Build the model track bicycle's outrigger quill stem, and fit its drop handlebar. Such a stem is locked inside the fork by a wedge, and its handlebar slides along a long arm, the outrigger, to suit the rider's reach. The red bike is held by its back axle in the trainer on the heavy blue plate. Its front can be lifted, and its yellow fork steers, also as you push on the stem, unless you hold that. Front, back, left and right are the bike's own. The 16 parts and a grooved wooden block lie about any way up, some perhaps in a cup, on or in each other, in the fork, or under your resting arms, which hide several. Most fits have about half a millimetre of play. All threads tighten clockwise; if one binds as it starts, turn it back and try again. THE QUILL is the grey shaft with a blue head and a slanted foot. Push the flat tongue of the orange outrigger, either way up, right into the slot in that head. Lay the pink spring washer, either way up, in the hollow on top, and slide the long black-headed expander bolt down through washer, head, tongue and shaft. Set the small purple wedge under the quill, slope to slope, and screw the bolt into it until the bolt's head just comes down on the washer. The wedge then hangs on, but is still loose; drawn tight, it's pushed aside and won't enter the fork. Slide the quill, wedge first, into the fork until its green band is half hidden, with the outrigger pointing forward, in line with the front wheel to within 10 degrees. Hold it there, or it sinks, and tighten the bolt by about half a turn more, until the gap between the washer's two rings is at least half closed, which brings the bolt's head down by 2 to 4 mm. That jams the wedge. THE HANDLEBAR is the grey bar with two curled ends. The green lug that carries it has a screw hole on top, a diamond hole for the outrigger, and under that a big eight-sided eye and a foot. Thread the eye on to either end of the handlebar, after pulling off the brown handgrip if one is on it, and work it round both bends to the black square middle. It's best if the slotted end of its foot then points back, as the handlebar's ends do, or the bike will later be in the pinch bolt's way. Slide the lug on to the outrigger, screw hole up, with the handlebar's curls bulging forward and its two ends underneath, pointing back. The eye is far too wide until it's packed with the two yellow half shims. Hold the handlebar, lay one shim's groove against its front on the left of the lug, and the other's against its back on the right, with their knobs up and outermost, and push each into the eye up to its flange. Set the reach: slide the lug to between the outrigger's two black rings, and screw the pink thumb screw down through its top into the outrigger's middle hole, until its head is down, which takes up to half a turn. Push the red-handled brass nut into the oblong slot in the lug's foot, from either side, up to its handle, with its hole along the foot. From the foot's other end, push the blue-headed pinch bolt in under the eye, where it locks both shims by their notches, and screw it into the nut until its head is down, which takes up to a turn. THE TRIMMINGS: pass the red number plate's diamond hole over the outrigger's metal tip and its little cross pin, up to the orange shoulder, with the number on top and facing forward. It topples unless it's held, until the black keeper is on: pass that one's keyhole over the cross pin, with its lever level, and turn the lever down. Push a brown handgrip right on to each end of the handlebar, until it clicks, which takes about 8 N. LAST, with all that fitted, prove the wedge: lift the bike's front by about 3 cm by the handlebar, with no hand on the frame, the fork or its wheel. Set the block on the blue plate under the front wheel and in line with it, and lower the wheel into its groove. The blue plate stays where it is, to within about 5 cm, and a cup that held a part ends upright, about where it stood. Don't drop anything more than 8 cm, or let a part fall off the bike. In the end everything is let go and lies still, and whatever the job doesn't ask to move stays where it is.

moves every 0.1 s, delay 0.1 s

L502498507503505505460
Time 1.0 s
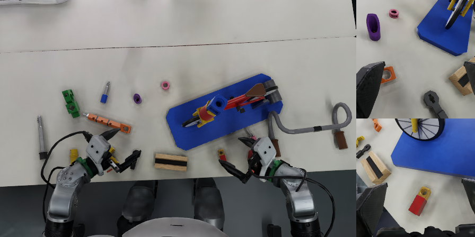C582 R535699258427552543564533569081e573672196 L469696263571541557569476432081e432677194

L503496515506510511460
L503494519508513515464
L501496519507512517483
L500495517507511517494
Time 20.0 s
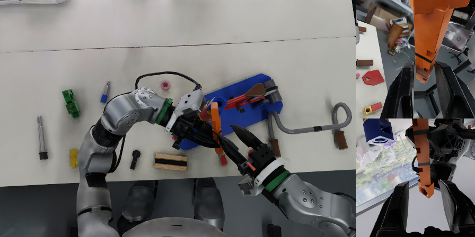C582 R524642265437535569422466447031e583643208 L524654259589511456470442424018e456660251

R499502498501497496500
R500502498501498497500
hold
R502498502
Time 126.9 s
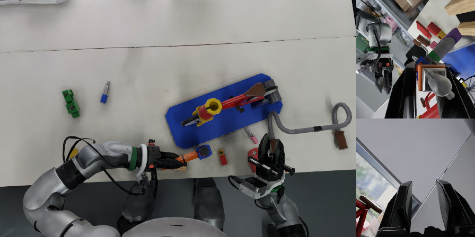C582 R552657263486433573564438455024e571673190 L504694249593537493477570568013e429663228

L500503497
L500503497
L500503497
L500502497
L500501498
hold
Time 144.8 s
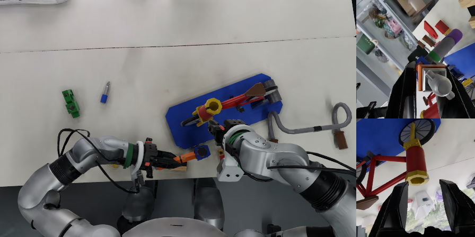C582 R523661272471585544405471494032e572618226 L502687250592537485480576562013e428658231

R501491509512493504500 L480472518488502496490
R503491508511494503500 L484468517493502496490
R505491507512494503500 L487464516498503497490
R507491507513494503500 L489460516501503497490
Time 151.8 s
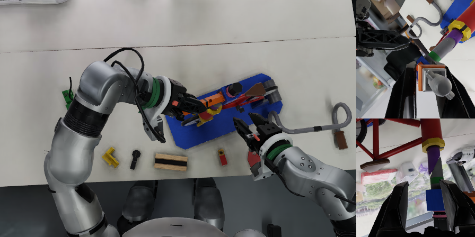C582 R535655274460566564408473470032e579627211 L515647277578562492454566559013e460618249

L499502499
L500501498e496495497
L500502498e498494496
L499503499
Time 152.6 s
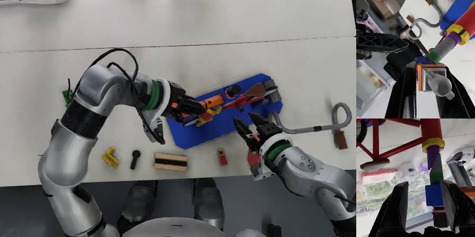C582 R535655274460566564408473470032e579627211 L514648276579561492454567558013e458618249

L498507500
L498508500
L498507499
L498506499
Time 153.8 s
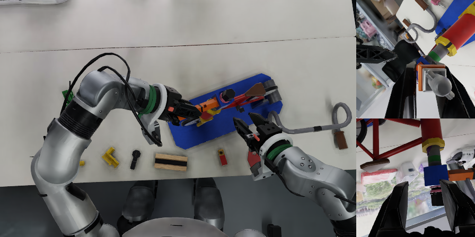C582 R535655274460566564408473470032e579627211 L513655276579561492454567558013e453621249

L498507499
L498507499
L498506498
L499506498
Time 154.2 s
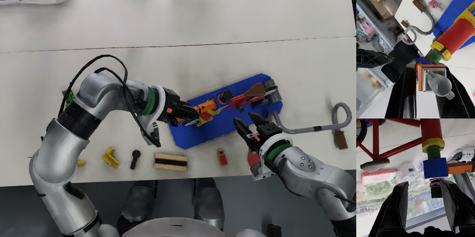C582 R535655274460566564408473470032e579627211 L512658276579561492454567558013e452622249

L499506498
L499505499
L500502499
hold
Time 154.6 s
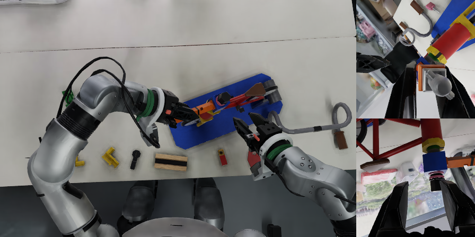C582 R535655274460566564408473470032e579627211 L511661275579561492454567558013e451623249

hold
hold
hold
hold
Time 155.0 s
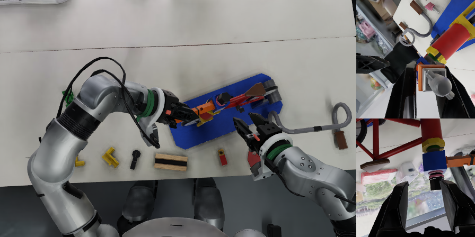C582 R535655274460566564408473470032e579627211 L511661275579561492454567558013e451623249

hold
hold
hold
L500498500
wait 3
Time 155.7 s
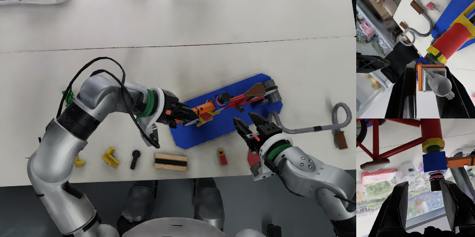C582 R535655274460566564408473470032e579627211 L511660275579561492454567558013e451623249

hold
R497491496506494501500
R494481492512489501500
R494475492516486498500
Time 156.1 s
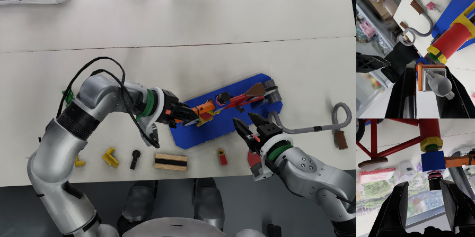C582 R535653274457563565410473466032e579627210 L511660275579561492454567558013e451623249

R494475495516485495500
R494474510515485493500
R495472524514486493500
R507479530514490500500
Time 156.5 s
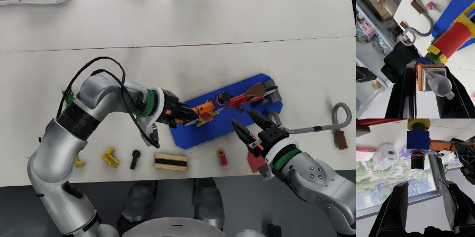C582 R532645274447554566417486446032e579628208 L511660275579561492454567558013e451623249

R519487527514493508500
R514505514507492510500
R502516502502489508500
R495518495499489506500
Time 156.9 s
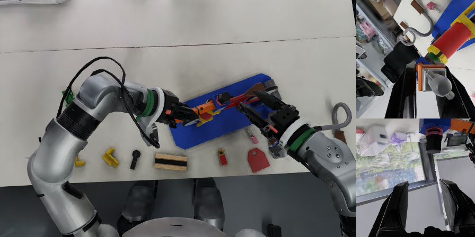C582 R535643282437542565425486436032e579627211 L511660275579561492454567558013e451623249

R496511496500493504500
R493508498500494503500
R492508500499495502500
R491508500499495501500
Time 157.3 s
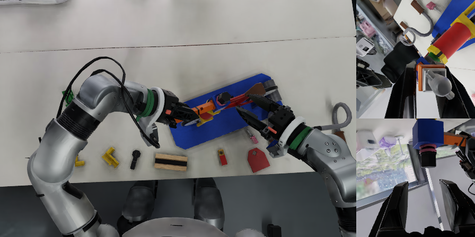C582 R534648281429540558431481430032e579628211 L511660275579561492454567558013e451623249

R493506501499496501500
R494505501499497502500
R494505501499497502500
R495504501
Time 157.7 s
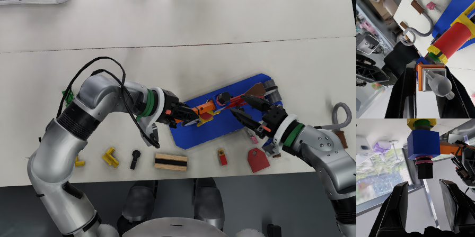C582 R531652281426541554435478427032e579627214 L511660275579561492454567558013e451623249

R495504501500498501500
R496501501
R497500500
R499498500
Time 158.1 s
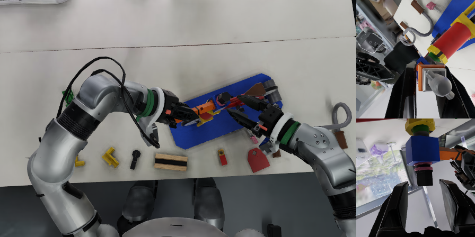C582 R530653281425541552437477426032e579627215 L511660275579561492454567558013e451623249

R499498500
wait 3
R494499504500500500500
R490499507500501499500
R489499509500502498500
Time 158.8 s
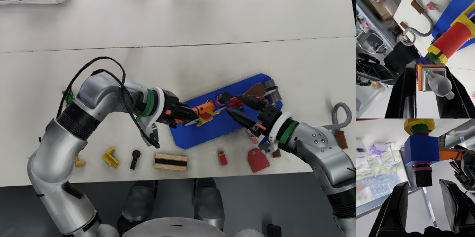C582 R529653282425541551437477426032e578627216 L511660275579561492454567558013e451623249

R494498506
R495498505
R495499505
R493499506
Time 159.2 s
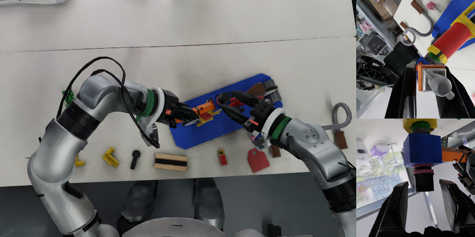C582 R526654284426543552436478427032e578626219 L511660275579561492454567558013e451623249

R495500505
R496500504
R496501504
R497501503
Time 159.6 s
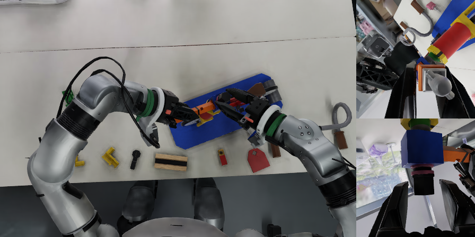C582 R524654285426542552436479426032e577625221 L511660275579561492454567558013e451623249

R499500502
hold
hold
hold
R501500501500501500468
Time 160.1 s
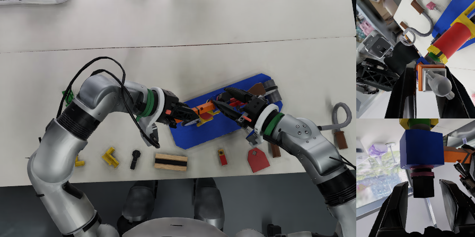C582 R523654285426542552436479426032e577625221 L511660275579561492454567558013e451623249

R500500501500501500468
R500500501500501500482
R500500500500500500482
R499500500500500500481
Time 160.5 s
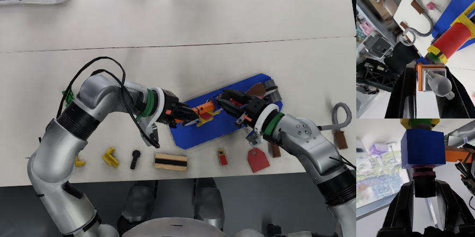C582 R523654286426542553435478427020e577625221 L511660275579561492454567558013e451623249

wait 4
R500500500498507499490
R501500501497514498490
R502500501495519498490
R502500501495520498490
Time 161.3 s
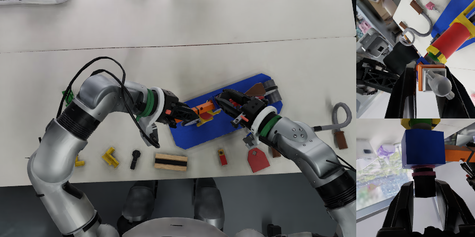C582 R523655286433545559428478435020e577625221 L511660275578561492453567558013e451623249

R502500501495520498490
R503500501496521498490
R503500501496521498490
R503500501496521498490
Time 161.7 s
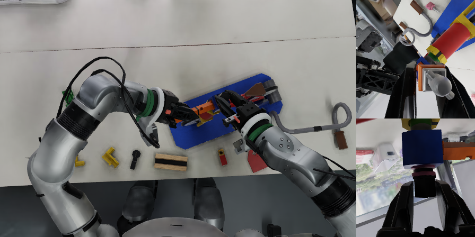C582 R524655286451550571413477456020e576624221 L511660275578561492454567558013e451623249

R503500501495521498490
R503500501496521498490
R504500501496521498490
R504499501496521498490
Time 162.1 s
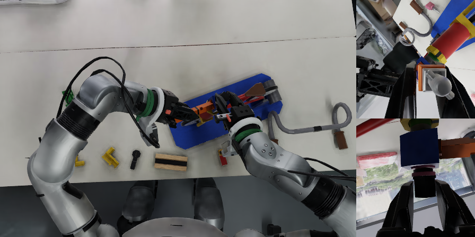C582 R525655287471555578405477481020e574622224 L511660275578562492453567558013e451623249

R503499501498513498490
R503498501500506499490
R502498501
R501498501
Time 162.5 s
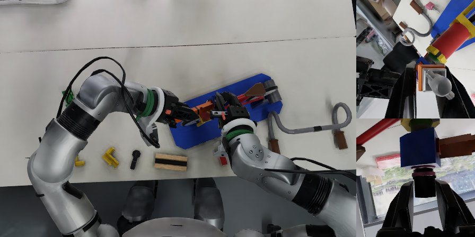C582 R525655287483558580403478495020e572620227 L511660275578561492453567558013e451623249

R501498501
R501498501
R501498501
R501499501
R501499501
R501498501
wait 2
R501499501500500500514
R500499501500500500513
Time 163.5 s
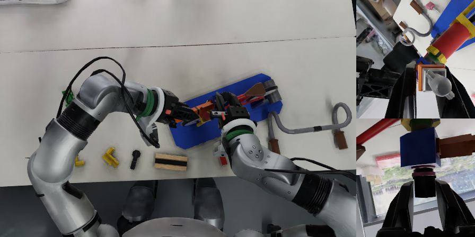C582 R526655287484558580402479495021e572620227 L511660275579561492454567558013e451623249

R499500501500500501510
R498502499 L499502500
R498502499 L499502500
R499503499 L499502500
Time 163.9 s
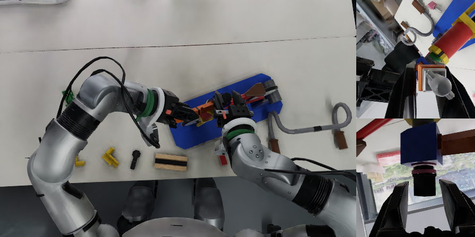C582 R526654287485557581402480496031e572620227 L511660275579560492454568558013e451623249

R499503499
R500502499
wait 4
R499500499501493501500
R498500499503485502500
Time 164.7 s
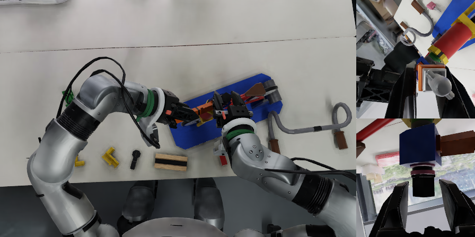C582 R525655287483557580402479494032e572620227 L511660275579561492454567558013e451623249

R499500500506480502500
R499500500507478501500
R499500500507478501500 L499501500
R499499500506478501500 L499502500
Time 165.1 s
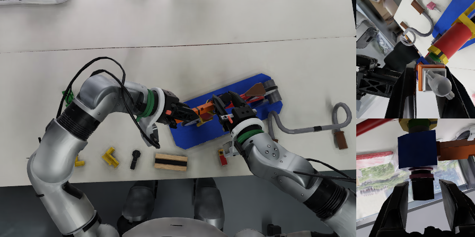C582 R524655286462552576408475471032e576623222 L511660275579561492454567558013e451623249

R500499500506479501500
R500499500506479502500
R501500500506479502500
R501499500507479502500
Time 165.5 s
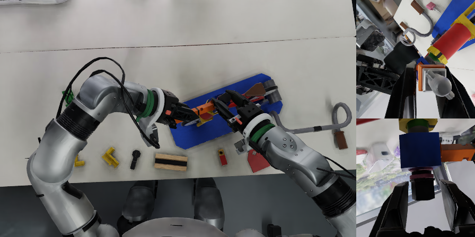C582 R523655286441546566420475446032e577625220 L511660275579561492454567558013e450623249

R501498500507479502500
R501497500507479502500
R500497500507479502500
R501497500507479503500
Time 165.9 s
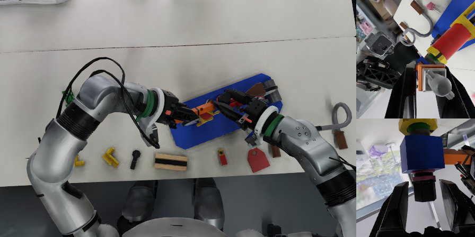C582 R523656285424540551438476426032e577626222 L511660275579561492454567558013e450623249

R501496501507479503500
R502495501508479503500
R502495502506487502500
R503495502504495501500
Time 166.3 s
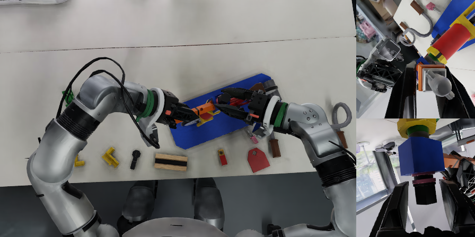C582 R523656284411534531460478411032e575627227 L511660275579561492454567558013e450623249

R501495501
R500496501
R500496502
R500496502
R500497502
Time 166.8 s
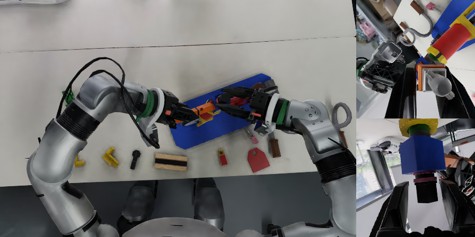C582 R523656285410534529463479410032e574627228 L511660275579561492454567558013e450623249

R500497501
R500498500
hold
hold
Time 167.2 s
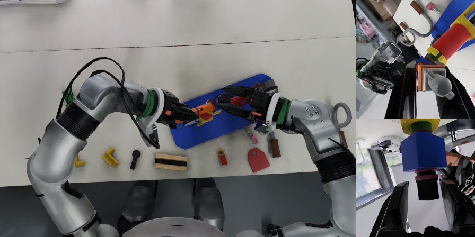C582 R523656285410533530463480409032e575627228 L511660275579561492454567558013e450623249

hold
R498497499502500499495
R497495499504501497495
R497497499504501497500
R499501498
R500502499
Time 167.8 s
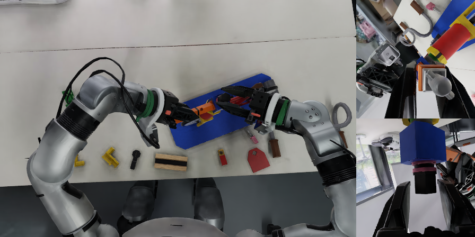C582 R523654285411534532461485409028e575627227 L511660275579561492454567558013e450623249

hold
hold
hold
hold
R500501500499500500473
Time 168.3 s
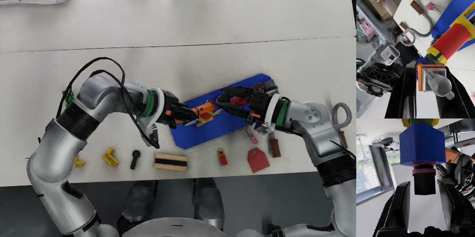C582 R523654285412534532461485409028e575627227 L511660275579561492454567558013e450623249

R500501500499500500473
R500501500499500500481
R500501500500500500481
R500501500500500500481
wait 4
R500501500498507500490
R501501501496514499490
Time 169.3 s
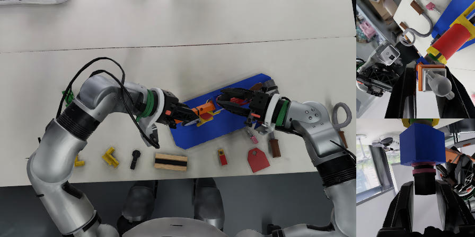C582 R523654285412534533461485409020e575627227 L511661275579561492454567558013e450623249

R500501501495519499490
R500501501494520499490
R500501500494520499490
R500501500494520499490
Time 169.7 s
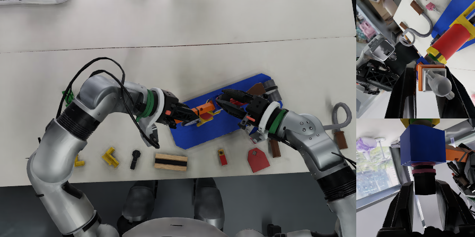C582 R523654285421538549442481421020e577626222 L511661275579561492454567558013e450623249

R500501500495520499490
R500501500495519499490
R500501500495519499490
R500501500495520499490
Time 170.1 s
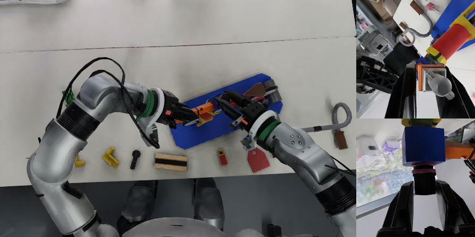C582 R524655286436542564424478439020e577626219 L511661275579561492454567558013e450623249

R501500499495520499490
R501500499495520499490
R500500499495520498490
R500500499495520498490
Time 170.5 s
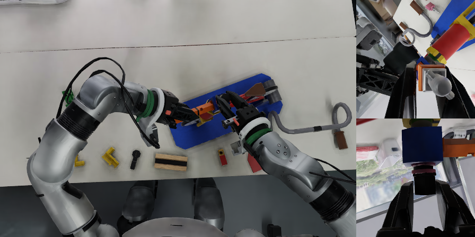C582 R525655286455547576411477461020e577625220 L511661275579561492454567558013e450623249

R501500499496519499490
R501499499496519499490
R501499499496520499490
R501499499496520499490e488497521
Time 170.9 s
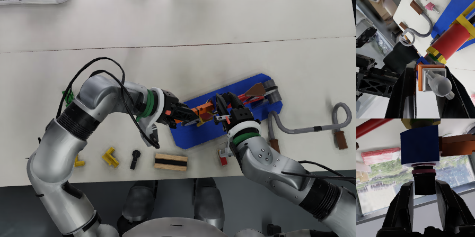C582 R525655286476553581404478486020e574622224 L511661275579561492454567558013e450623249

R501499499496520499490e487498522
R501498499496519499490
R501498499496519499490
R501498499496519499490
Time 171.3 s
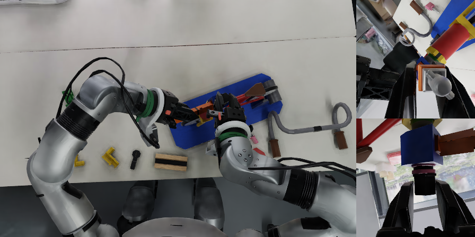C582 R526655286498558582403480511020e569621232 L511661275579561492454567558013e450623249

R501498499496520499490
R501497499496520499490
R501497499498513500490
R500497499500505500490
